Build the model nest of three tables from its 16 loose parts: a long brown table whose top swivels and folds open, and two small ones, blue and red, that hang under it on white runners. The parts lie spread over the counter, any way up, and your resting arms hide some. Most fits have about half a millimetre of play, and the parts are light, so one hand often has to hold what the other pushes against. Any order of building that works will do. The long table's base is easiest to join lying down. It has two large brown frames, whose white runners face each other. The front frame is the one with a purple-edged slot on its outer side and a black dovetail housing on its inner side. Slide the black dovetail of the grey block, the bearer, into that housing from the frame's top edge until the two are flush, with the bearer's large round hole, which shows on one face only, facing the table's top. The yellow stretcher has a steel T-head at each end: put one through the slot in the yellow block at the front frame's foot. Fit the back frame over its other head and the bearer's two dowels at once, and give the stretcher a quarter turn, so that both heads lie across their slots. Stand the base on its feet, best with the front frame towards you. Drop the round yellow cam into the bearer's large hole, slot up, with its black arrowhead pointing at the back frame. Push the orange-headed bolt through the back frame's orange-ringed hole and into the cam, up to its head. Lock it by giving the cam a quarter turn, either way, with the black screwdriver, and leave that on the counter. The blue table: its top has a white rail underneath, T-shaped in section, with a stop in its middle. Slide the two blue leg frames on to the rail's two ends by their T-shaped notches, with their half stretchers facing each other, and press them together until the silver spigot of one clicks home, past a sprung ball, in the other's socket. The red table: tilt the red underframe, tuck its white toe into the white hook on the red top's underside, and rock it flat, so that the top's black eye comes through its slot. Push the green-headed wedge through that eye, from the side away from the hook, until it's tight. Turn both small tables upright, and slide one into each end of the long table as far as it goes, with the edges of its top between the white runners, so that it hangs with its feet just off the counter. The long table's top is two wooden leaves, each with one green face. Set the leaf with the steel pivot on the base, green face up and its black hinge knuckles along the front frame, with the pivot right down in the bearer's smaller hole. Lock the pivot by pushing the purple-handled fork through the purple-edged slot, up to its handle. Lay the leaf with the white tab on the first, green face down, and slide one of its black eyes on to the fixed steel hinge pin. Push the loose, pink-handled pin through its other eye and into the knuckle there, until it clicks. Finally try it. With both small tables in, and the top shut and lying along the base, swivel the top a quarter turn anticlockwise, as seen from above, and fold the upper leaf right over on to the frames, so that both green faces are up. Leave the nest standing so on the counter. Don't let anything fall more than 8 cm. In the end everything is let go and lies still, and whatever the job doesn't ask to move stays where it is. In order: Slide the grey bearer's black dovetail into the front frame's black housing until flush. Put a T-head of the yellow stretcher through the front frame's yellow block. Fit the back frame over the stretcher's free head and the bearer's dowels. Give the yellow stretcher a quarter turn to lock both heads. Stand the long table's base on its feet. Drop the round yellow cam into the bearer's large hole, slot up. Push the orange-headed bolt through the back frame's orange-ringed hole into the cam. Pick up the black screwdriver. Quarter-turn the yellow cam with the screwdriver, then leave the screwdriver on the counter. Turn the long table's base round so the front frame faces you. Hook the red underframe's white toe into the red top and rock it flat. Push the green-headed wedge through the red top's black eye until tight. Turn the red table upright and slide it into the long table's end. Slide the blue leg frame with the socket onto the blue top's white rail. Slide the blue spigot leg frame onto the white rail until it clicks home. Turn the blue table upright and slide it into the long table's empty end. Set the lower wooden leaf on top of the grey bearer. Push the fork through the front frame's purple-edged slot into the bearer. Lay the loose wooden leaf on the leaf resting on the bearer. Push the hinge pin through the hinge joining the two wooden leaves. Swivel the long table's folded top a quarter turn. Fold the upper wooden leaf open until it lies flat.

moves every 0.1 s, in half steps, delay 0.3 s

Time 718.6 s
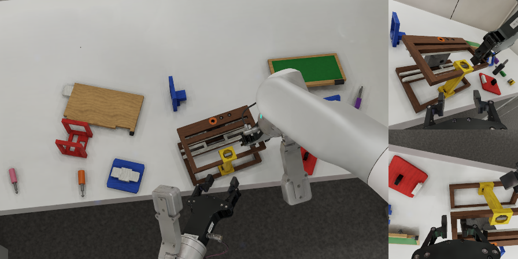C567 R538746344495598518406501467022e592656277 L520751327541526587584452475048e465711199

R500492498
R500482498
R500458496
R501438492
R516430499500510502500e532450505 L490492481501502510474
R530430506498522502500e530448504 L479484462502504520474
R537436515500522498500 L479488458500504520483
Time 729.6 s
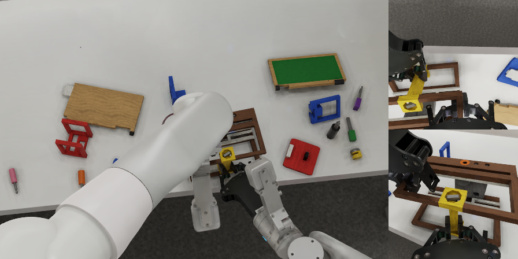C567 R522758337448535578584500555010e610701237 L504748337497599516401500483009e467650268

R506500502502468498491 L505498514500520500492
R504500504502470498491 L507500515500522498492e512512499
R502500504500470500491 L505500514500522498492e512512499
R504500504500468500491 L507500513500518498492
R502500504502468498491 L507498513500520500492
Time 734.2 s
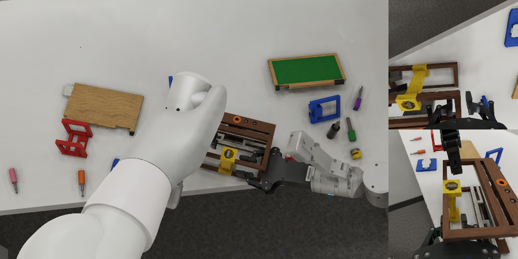C567 R529755335410534526527499596024e613689253 L506747345506599516404501529022e478652269

L496458500
L496440496
R527488490496498502526 L494456500502490498500
R554478482492496503526 L492482499504480496500
R572476482492498503517 L494496498504478496500
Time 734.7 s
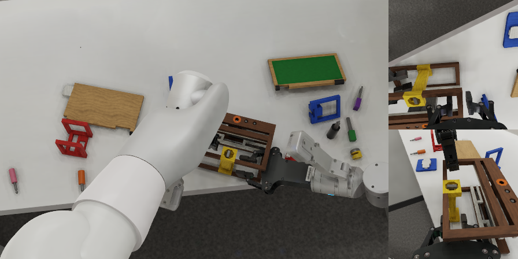C567 R529755335410534526527499596024e614688253 L507743344506599515404501529022e475649269

R547486488 L494494500502486496500
R543478487496498500500 L496494500502484496500
R546462482492498499500 L492496501502478496500
R559454485492500499500 L494496500502478494500
R539472487 L494496500502486496500
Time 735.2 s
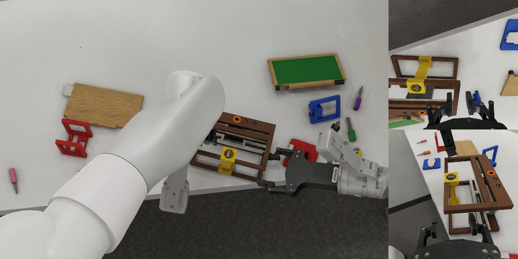C567 R540750330408533522525506597050e622685250 L506739343506598518401503515022e467645269

R521462494497504492500 L494498498502484496500
R507442493495506486500 L494496500502478496500
R510424495497506484500 L492496499502476494500
R508450499501504492500 L496496500502486496500
R485458511503504488500 L494498498502484496500
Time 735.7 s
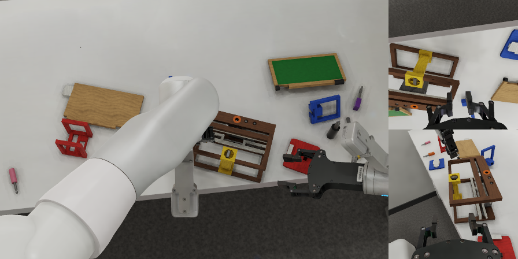C567 R548740327410538520526511596050e633679246 L504739343506598521400507497022e463645268

R464456519500508478500 L494498498502478494500
R450438522502506476500 L492498495502476494500
R469460516503502486500 L494498496502486496500
R462478523503500488500 L496498496500486496500
R453494536502502480500 L494498500502478494500
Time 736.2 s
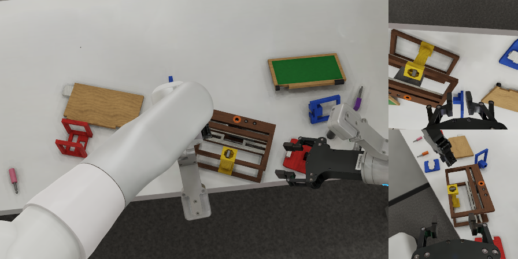C567 R545728329418552525534509594050e639671245 L503738342506597525403511479022e459645267

R436484545504500478500 L494500498502476494500
R455486532503500486500 L494500496500486496500
R463504535503496492500e453508536 L494498498500486494500
R468530548499496488500e436508543 L492498497502480494500
R456532553499494488500 L492500495502476494500
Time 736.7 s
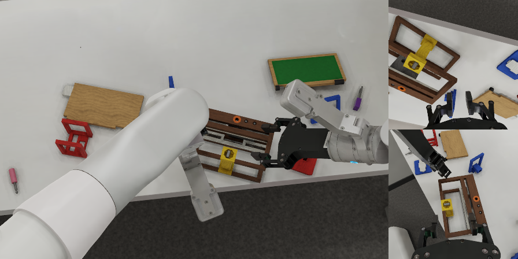C567 R535723336428564527536502593050e632670254 L502738342506596528408516464022e455645266

R467516535501496492500 L496500496500484494500e485512493
R479522530500494496500 L494500498500486494500e485512493
R491536533498494498500 L494500498502484494500
R491538533498494498500 L496500496502486496500
R490528527 L496500496500488496500
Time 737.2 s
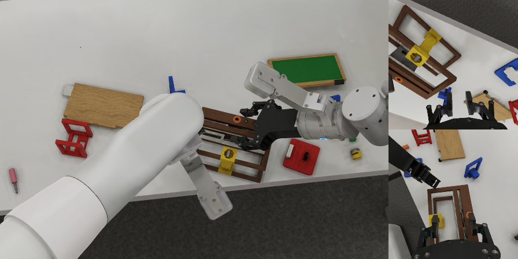C567 R528729345432570523533500594050e618670264 L501737341506595530416521450022e452647265

R492522523500496498500 L496500498500490496500
R493518517 L496500498500492498500
R495508510 L494498496503480492500
R498502502 L490496495503468488500
L488498495503464486500
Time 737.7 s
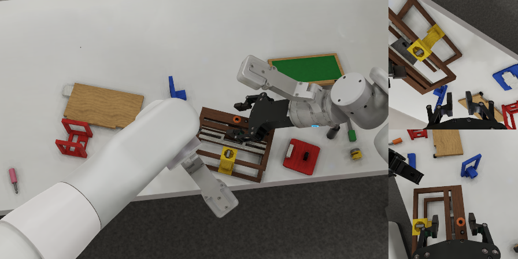C567 R526737352432571519529501596050e608670268 L500737341506594532422525442022e449648263

L491498493503464486500
L491498493503466486500
L490498495505466486500
L490498495505464484500
L493498493503464484500
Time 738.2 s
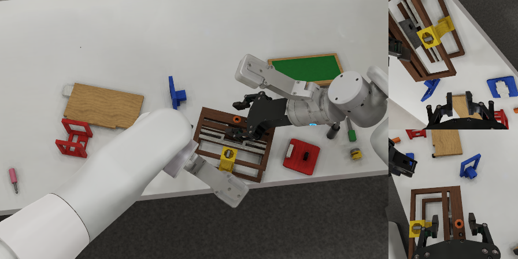C567 R526738352432571519529501596050e606670269 L498736340505593537445534423022e444650261

L494500496503480490500
hold
hold
hold
hold
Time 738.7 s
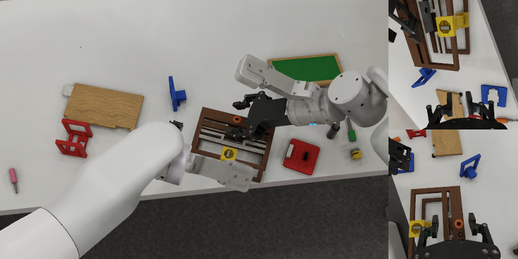C567 R526738352432571519528501596050e606670269 L496736339505591542469541414022e440653258

L496498498500486494500
L492496497503472486500
L490498495503466482500
L491500493503466482500
L493500493503466482500
L493500493503466482500
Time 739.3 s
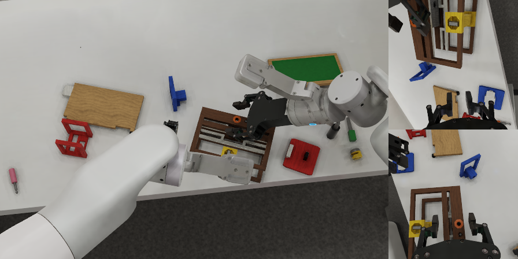C567 R526738352432571519528501596050e606670269 L495735339505590544484544412022e439656256

L493500493503468482500
L493500493503468482500
L491500493504468480500
L493500491504468480500
L491500491504466480500
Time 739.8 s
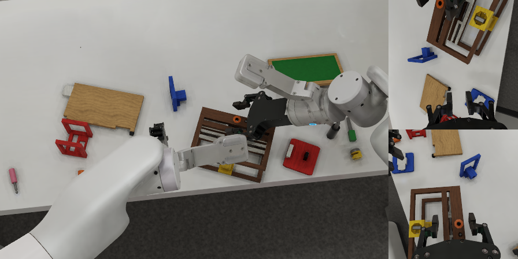C567 R526738352432571519528501596050e606670269 L493734339505587549519548414022e435663251

L495500492504468478500
L493502493504468478500
L493502493504468478500
L499502492504470478500
L497502492504470476500
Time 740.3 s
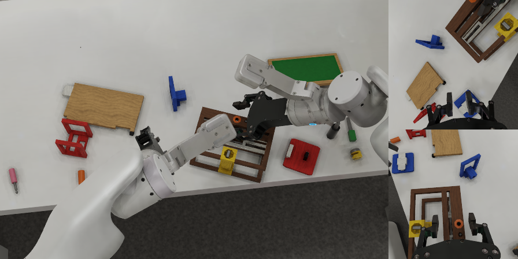C567 R526738352432571519528501596050e606670269 L490733338504584555552545427022e435675244

L497502492502470476500
L495500492502470476500e506524476
L490496495506470478500
L495498494506470476500
L499502492504470474500
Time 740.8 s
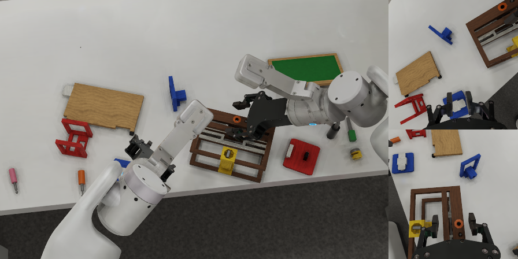C567 R526738352432571519528501596050e606670269 L488733336504581559578534448022e438688235

L497500494504470474500
L497500492502470474500e527530470
L497500494504472474500e520522474
L490498497506472476500
L495500494504472474500
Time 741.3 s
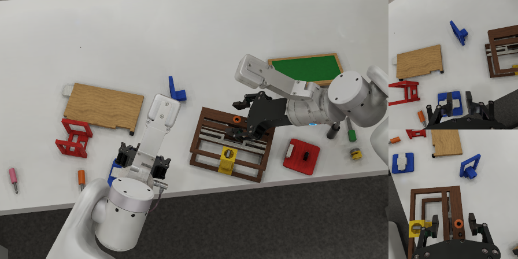C567 R526738352432571519528501596050e606670269 L485732335504577564595517474022e446699226

L500500494501484484500
L504500498500496494500e496500498
Le488494503
hold
hold
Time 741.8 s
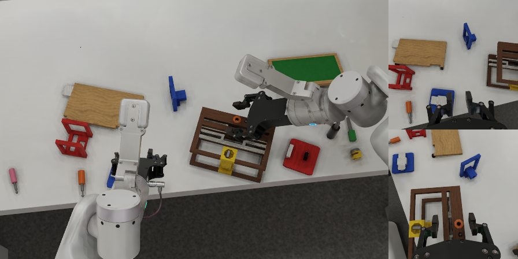C567 R526738352432571519528501596050e606670269 L483732334504574567600500494022e452704220

hold
R490510503
R482518505502498500500
R480518502
R486518501
R488516501
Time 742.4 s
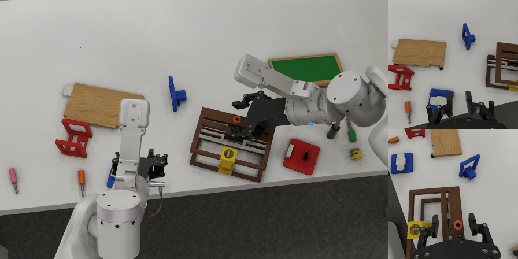C567 R525739353432571520528500596050e605670269 L483731334504574567600500494022e451703220

R488516501
R488514499
R490512499
R490512499
R492510499
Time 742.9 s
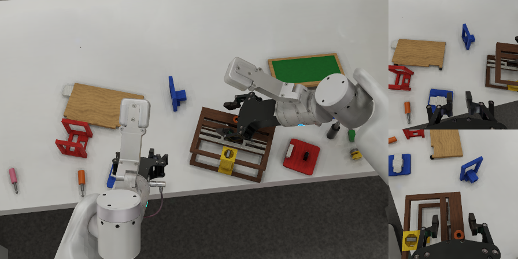C567 R521742354432571520528500596050e599671270 L483731334504574567600500494022e451703220

R494506498500500500460
R498504498500500500460
R500504498500500500462
R502504498500500500464
R502504498498500500464
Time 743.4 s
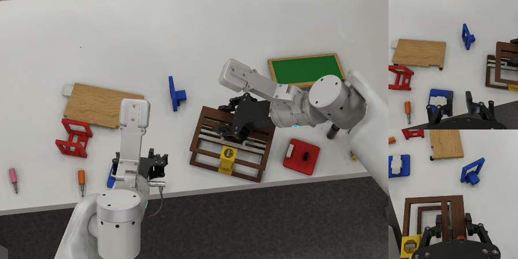C567 R520744355432570520528499596037e596672270 L483731334504574567600500494022e451703220

R502504498498500500464
hold
hold
hold
hold
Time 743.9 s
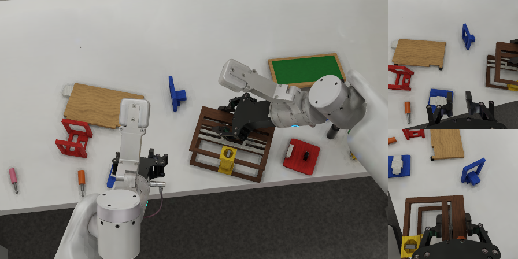C567 R519744354432570520527499596037e597672270 L483731334504574567600500494022e451703220

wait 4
R499466488508496501490
R498428478518494503490
R498430478530490504490
R498456480536488505490
R494476475536488503490
R494482475536488503490
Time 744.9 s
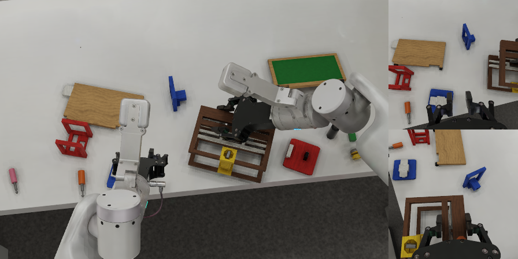C567 R519736352431568524525491597037e605672268 L483731334504574567600500494022e451703220

R494484475536488503490
R496488476536488501490
R494492477536490501490
R494492477536490501490
R492496475536492501490
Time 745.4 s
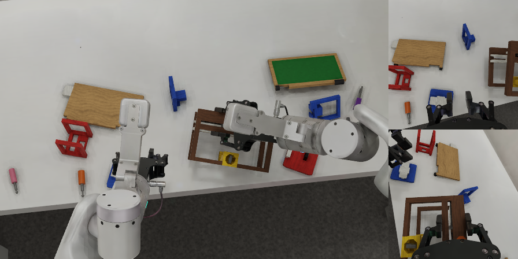C567 R518730347426556538515459590037e618674262 L483731334504574567600500494022e451703220

R494496477536492499490
R492498475536492499490
R492496477538494499490
R492502475536494499490
R492504475536494497490
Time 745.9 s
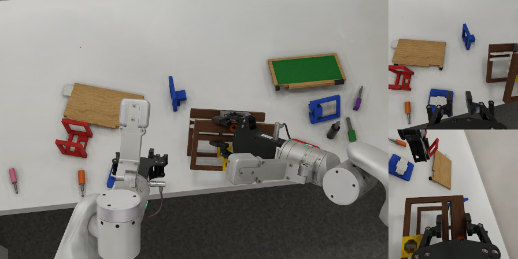C567 R516728342424542549508430571037e623676257 L483731334504574567600500494022e451703220

R492504477536496497490
R492506477536496497490e495524484
R492510477536498497490e491526483
R494514479536500499490
R490520475536500497490
